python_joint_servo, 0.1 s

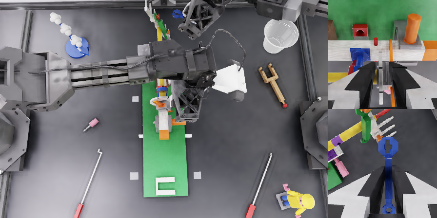R joints -34 8 10 0 43 -6, 268 -65 177, 26 42 -87, 88 -47 4, 7. L joints 7 42 -39 1 101 5, 70 -23 127, -1 24 -97, -100 -5 0, 16. Camera -156 -7 800, 29 1 -96, -1 -100 -1
right.servo_j([-0.591, 0.135, 0.176, 0.000, 0.748, -0.100])
right.gripper.move(0.007)
left.servo_j([0.126, 0.737, -0.687, 0.024, 1.758, 0.088])
left.gripper.move(0.016)

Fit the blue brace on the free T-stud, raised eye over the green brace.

right.gripper.move(0.000)
left.servo_j([0.130, 0.733, -0.668, 0.024, 1.749, 0.080])
left.gripper.move(0.017)
